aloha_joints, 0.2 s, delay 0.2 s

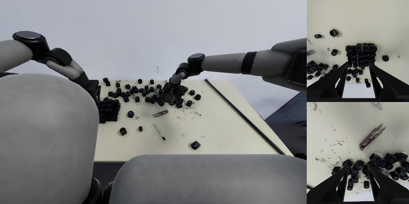R joints -74 30 -77 -85 -17 -20 -70, 493 -43 79, -2 0 -100, 37 93 -1, 49. L joints -39 84 -26 -108 -21 -80 -73, 397 332 170, 0 0 -100, 0 100 0, 54. Torso joints 520. Base. Camera 64 62 510, 69 0 -72, 0 -100 0
[-0.679, 1.473, -0.448, -1.883, -0.362, -1.393, -1.267, 0.60, -1.284, 0.521, -1.351, -1.477, -0.301, -0.354, -1.230, 0.55, 0.520, 0.000, 0.000, 0.000]

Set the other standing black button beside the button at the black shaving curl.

[-0.679, 1.473, -0.448, -1.883, -0.362, -1.393, -1.267, 0.61, -1.284, 0.561, -1.345, -1.461, -0.309, -0.393, -1.216, 0.56, 0.520, 0.000, 0.000, 0.000]
